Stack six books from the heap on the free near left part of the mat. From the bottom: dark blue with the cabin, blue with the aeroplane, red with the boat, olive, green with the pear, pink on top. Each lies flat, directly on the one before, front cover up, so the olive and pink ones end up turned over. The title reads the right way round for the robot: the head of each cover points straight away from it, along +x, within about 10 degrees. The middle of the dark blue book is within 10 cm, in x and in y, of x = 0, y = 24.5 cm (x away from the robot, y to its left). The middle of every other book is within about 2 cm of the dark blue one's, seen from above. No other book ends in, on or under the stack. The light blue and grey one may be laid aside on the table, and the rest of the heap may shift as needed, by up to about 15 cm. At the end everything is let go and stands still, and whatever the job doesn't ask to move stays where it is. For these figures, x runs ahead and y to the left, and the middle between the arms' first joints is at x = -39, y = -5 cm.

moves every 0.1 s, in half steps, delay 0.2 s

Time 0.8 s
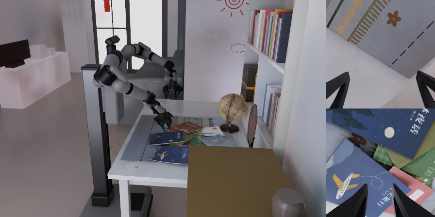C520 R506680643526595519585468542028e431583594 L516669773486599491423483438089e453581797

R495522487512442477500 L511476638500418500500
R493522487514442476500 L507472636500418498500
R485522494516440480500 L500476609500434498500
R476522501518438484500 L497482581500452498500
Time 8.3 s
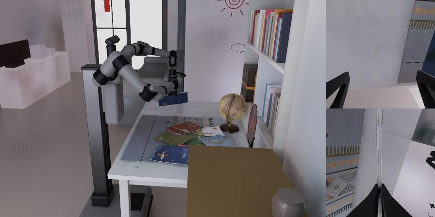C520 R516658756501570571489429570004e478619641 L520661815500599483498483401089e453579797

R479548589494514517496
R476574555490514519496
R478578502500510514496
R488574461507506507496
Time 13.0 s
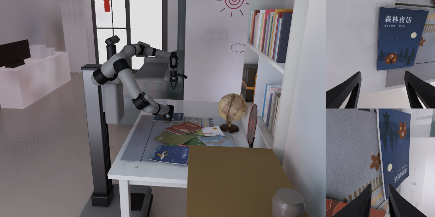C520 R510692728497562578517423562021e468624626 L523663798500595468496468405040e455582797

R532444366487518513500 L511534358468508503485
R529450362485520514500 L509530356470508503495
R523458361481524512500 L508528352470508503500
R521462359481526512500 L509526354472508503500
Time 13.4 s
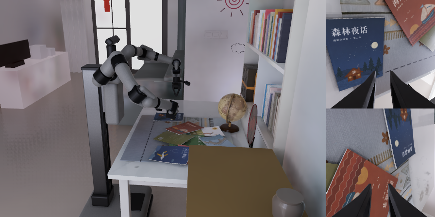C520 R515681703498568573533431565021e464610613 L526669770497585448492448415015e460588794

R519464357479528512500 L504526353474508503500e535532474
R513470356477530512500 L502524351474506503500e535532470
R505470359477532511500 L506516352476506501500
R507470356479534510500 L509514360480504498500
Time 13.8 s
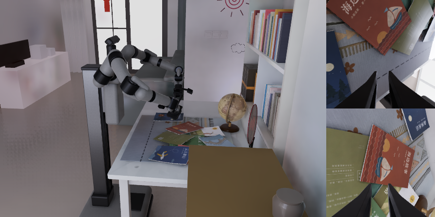C520 R518674676504577563551444565021e454595603 L526675741491574433490432427015e467595790

R501472355479536510500 L503518357482504498500
R499472355477538511500 L492526354484504500500
R493472358477538511500 L488526350484504500500
R493468360477538509500 L488522350486504498500
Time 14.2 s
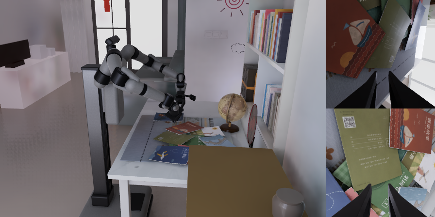C520 R518669648510586549571459557021e443583598 L530678714493565425487425436015e473603783

R487466361479540506500 L486524351490502497500
R483466361479542506500 L482526351490502497500
R477464362479544506500 L478530353491500495500
R475462364481544506500 L477536358495500494500
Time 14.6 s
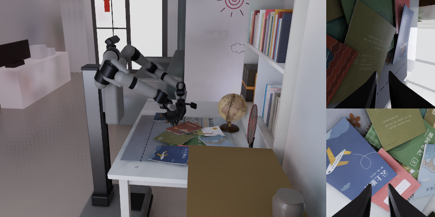C520 R516665624515593535585470543021e433575596 L529681689494560420483421441015e478612775

R471458364480546504500 L470554368500498496500
R467458365480546504500 L466564373502498496500
R463458363480546504500 L463560399502498498500e508536427
R464458367480546502500 L467550421e506522439
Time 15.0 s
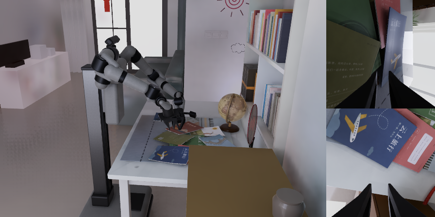C520 R509657595518597515597480515021e422568597 L525691659499559419480421443015e482624760

R471466395484538502500 L488520459
R478474422488528501500 L502502486
R490484459494514501500
R499490486
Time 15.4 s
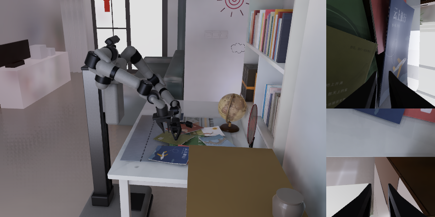C520 R503652574517598499598483491021e416565598 L520698650498560420480422441015e483628751

R504494496
R504494498
R504494496
R504492496
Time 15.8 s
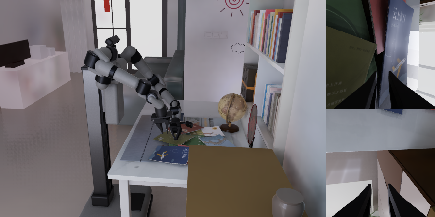C520 R502651573517599499598483490021e415564598 L520698649498560420480421442015e483628750

R502496498
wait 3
L499510488502496500500
L499522476502492500500
L491526471
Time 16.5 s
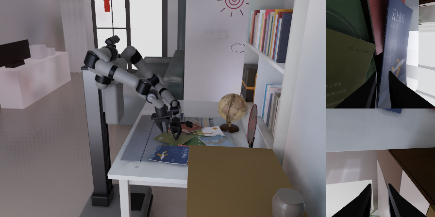C520 R502651572517598498598483490021e415564598 L521698649500559420480421442015e483629750

L485522473
L490518479e505496475
L490518479e507492475
L488514477
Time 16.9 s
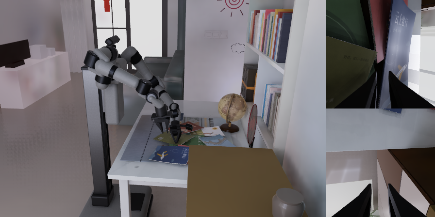C520 R502651572517598498598483489021e415564598 L521702645503560420482422440015e483631746

L487514473
L485514475
L484512478
L484508480
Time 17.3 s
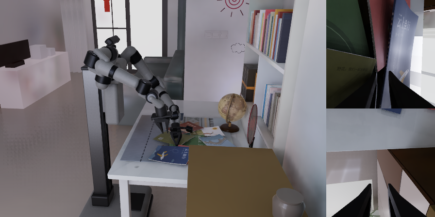C520 R502651572517598498598483489021e415564598 L521704641503560420482421441015e483631741

L484504480
L487504487502502500485e505492487
L489504493502502500485e505490491
L496500498502502500494
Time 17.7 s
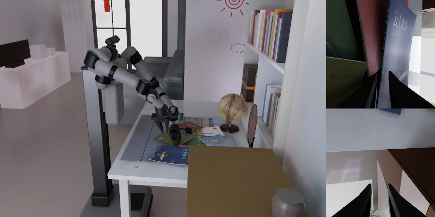C520 R502651572517598498598483489021e415564598 L519705638503559420482421441011e483631739

L498500500500500500495
L496500498500500502495
L496500498
L496500500
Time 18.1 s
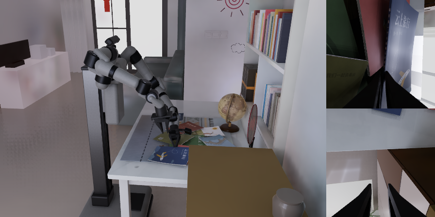C520 R502651572517598498598483489021e415564598 L519705637503560420482422441006e483630738

L498500498
hold
L498478496
L497458494
L496428484
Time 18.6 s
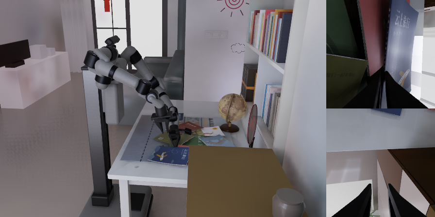C520 R502651572517598498598483489021e415564598 L518705637502560420483421441006e484630739

L498414480
L498404498498506498495e521444526
L502402522496514500496e524430536
L515400563494522499496
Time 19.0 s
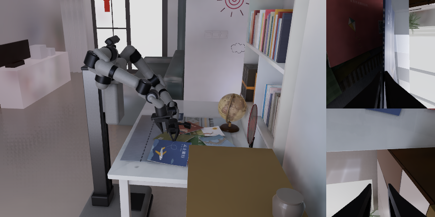C520 R502651572517598498598483489021e415564598 L515688633499559419482421442005e486624743

L517398587490526501496
L518408609496524496496
L517422621501522494496
L512434629503520490496
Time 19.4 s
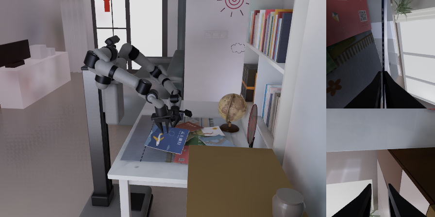C520 R502651572517598498598483489021e415564598 L515673645486557419473419448004e488612752

L516442633505516487496
L513456639507510487496
L515460639504504485496
L513466643502498486496
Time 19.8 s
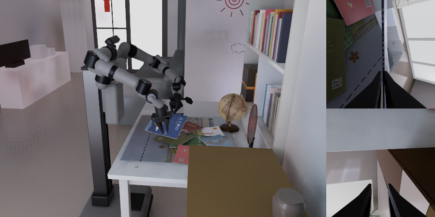C520 R502651572517598498598483489021e415564598 L516660673478561424461423450004e482596770

L514472645502492486496
L512480646505484487496
L509484642503480488496
L507492638501474492496
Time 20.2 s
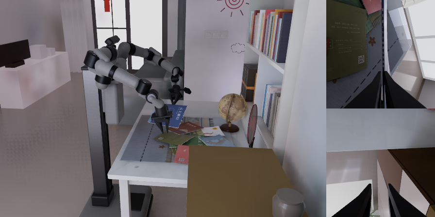C520 R502651572517598498598483489021e415564598 L517656697484563424456427448004e472587783

L502498635502472496496
L493508625500472502496
L488512616498472504496
L481522619501472510496
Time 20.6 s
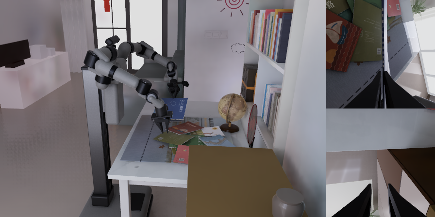C520 R502651572517598498598483489021e415564598 L519654726502565424464429439004e455577793

L477526627503470514496
L476538635510474515496
L474546636514478515496
L475560625516486514496
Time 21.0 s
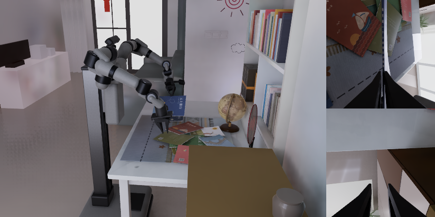C520 R502651572517598498598483489021e415564598 L516658746511566425478428434004e447573796

L478570617513492513496
L488570598505496510496
L497564581495498507496
L507558562486500501496
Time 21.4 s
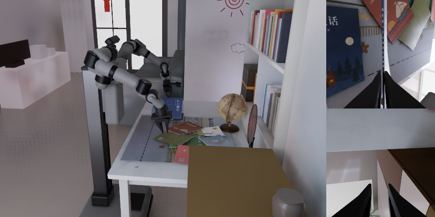C520 R502651572517598498598483489021e415564598 L511671772511574434492434425004e446575797

L506564560484500502496
L503568548484502502496
L504568534484502502496
L502564520484502502496
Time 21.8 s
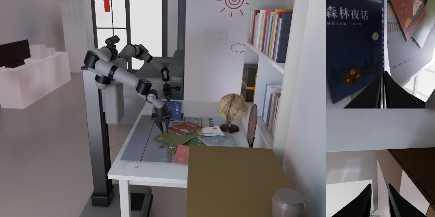C520 R502651572517598498598483489021e415564598 L512684788510568428494428431004e453587797

L502560518484500502496
L499536506490500503496
L498516496
L500502496
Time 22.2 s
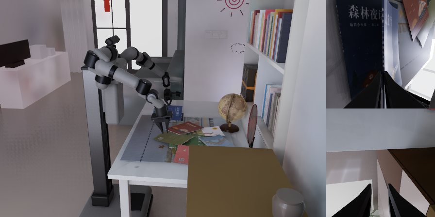C520 R502651572517598498598483489021e415564598 L512695792510562422495422438004e459598795

hold
hold
hold
hold
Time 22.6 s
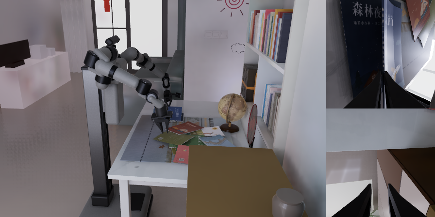C520 R502651572517598498598483489021e415564598 L512695792510562422495422438004e460600795

L512508503
L525516505
L523530504500500500514
L508538501
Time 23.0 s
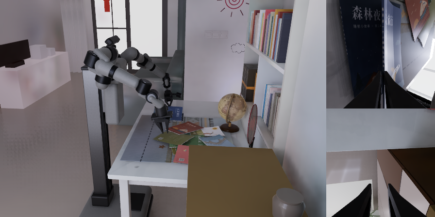C520 R502651572517598498598483489021e415564598 L515695793509562422493422438004e461601794

L500540504498500502508
L497538506
L498524522
L498512536
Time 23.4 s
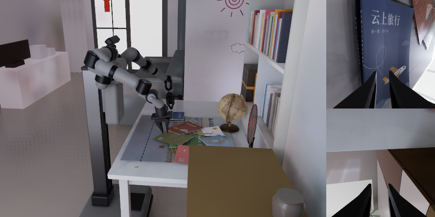C520 R502651572517598498598483489021e415564598 L518701795509561422494422438014e467609789

L500480538500498500505e502506502
L495460529500500502505e486480520
L493436531500500502507
L495418543
